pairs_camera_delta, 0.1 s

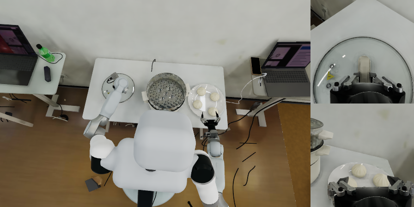R 398 63 1251, 9 -76 64, 97 -7 -22, 90. L -323 -155 1441, -32 -7 95, 79 -57 22, 22. Camera 1359, 1 -35 -94

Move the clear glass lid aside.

L: position x=+1 y=-1 z=-2 rotation rx=+0.5 ry=+0.0 rz=+0.0 grip=-22
